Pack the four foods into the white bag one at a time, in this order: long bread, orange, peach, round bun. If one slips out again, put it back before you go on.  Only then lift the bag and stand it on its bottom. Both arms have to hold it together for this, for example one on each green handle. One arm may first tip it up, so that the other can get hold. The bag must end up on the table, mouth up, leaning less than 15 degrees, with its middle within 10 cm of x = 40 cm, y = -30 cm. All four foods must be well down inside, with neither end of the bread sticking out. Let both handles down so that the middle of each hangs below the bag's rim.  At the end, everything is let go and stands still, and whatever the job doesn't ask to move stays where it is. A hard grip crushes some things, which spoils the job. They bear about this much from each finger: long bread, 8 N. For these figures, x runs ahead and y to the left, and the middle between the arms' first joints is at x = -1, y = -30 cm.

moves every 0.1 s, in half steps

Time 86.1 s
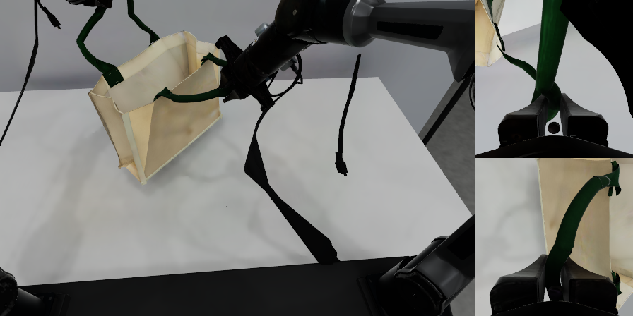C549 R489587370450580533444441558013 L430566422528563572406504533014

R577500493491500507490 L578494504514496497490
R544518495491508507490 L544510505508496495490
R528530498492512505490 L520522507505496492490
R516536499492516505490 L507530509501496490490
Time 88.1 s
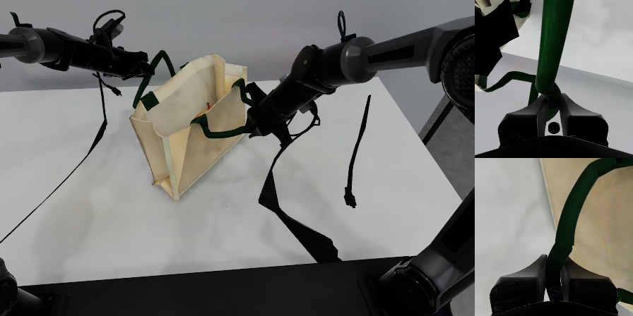C549 R503612371458586529450452572012 L445609421550563559414546523014

R494502502 L504508494
R496502502 L504506496
L502504496
L502502498
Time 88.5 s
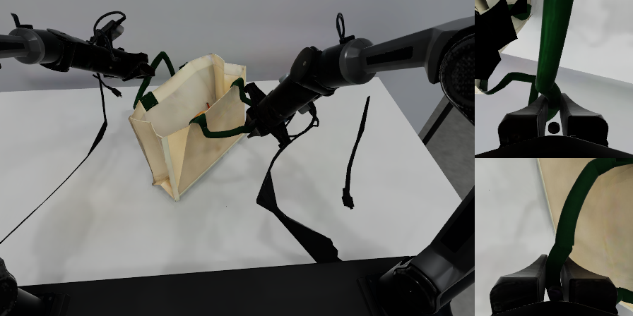C549 R502613371457586530451451572012 L445609420550563559414546523014

hold
hold
hold
R500500498500500498540 L502500500500502500540
R500500498500500498540 L502500500500502500540
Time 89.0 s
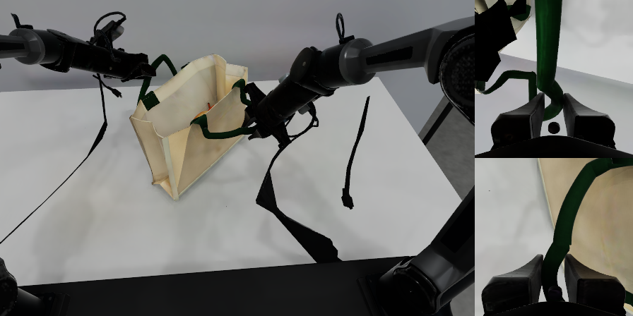C549 R502613371457586529451451572031 L445610420550563559414546523032

R500500500500500500534 L502500500500500498533
R502500500500500500514 L500498500500500498513
hold
hold
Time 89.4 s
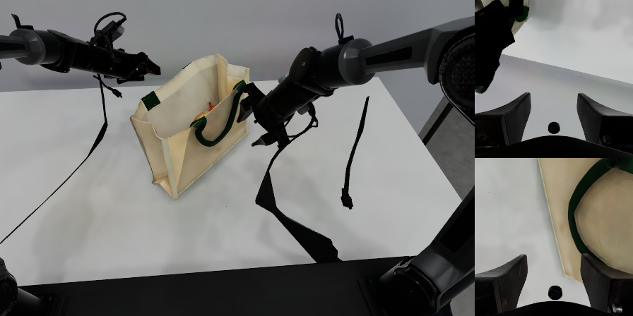C549 R502613371457585530452451572055 L445610420550563559414546523055

hold
hold
R521482487 L483480485
R542466475 L466462467
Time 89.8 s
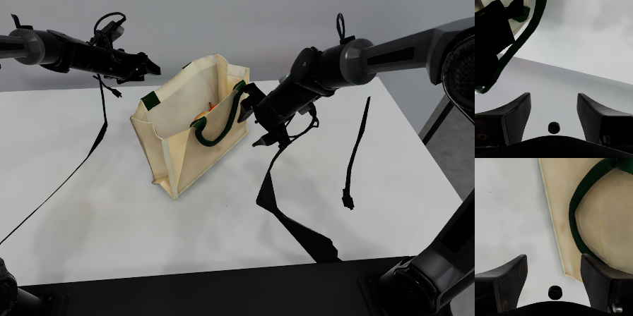C549 R503612370457585530452451572055 L445609419551563559415547523055

R561452460 L451446450
R570446453 L442434442
R561458456 L452444446
R549468461 L463458453
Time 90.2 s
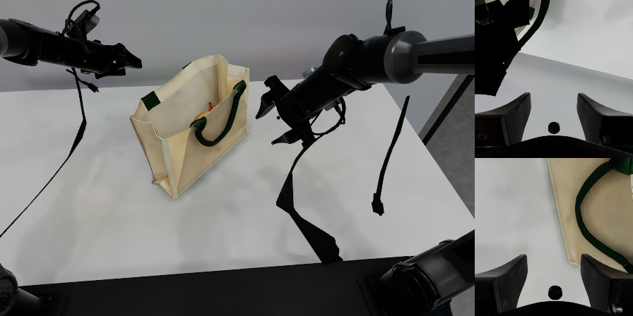C549 R512604364457585530452450572055 L437600413551562560415548522055

R530484476 L480478470
R515492487 L491492481
R508498495 L495498490
R506498496 L495500492
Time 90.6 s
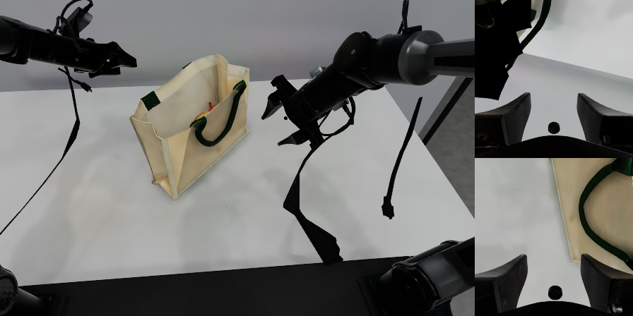C549 R515602362457585530452450572055 L436598410551562560415548522055

R506498496 L494498494
R506498496 L494498494
R504498496 L496498496
L498498498
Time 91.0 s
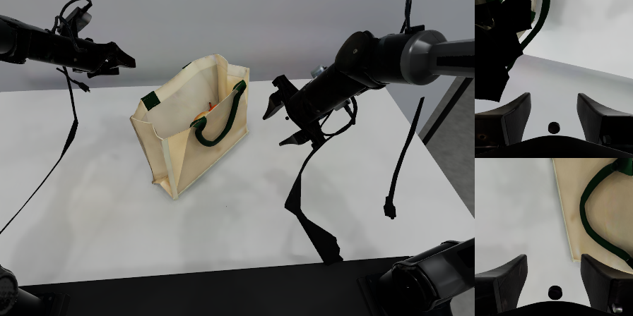C549 R515602362457585529452451572055 L435597409551563559415547523055

hold
hold
hold
hold
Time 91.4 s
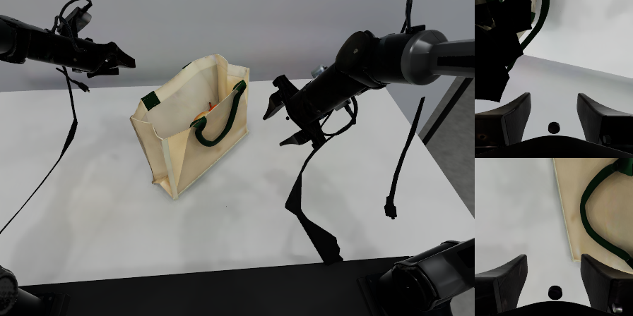C549 R515602361457585529451451572055 L435597409551563559415547523055

hold
hold
hold
hold
